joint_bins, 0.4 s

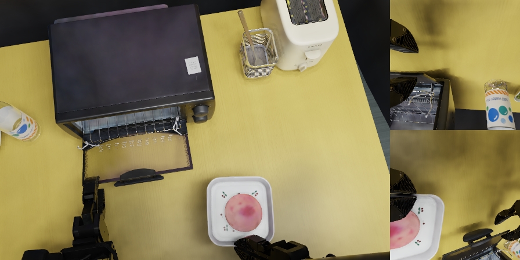R joints 40 -45 45 -137 41 35 16, 102 -33 117, 36 52 -77, 93 -15 33, 4. L joints 41 25 -11 -112 108 -17 7, 291 268 77, 80 -2 -60, 60 -2 80, 38. Camera 162 57 977, 24 -5 -97, -19 -98 0

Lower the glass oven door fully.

128 128 127 129 128 128 128 0 125 126 127 142 130 133 109 88
